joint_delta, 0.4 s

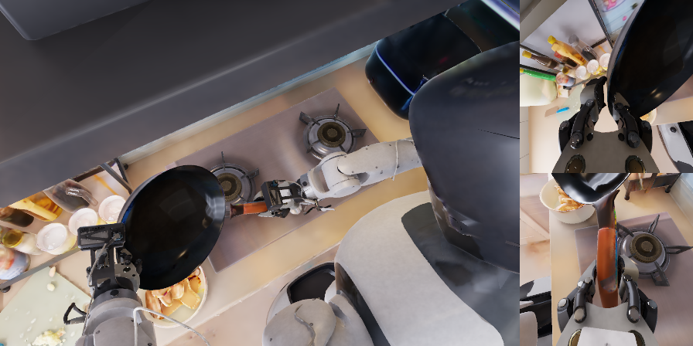R joints -33 -62 8 -110 -40 4 32, 321 153 114, 22 84 -50, 97 -24 2, 33. L joints 61 65 -30 -133 -4 -12 18, 327 479 326, 81 0 -59, -25 -91 -34, 3. Camera 86 281 968, 35 -20 -92, -49 -87 0

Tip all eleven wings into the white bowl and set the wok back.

R489526519479551498509467 L548498407529443477429497
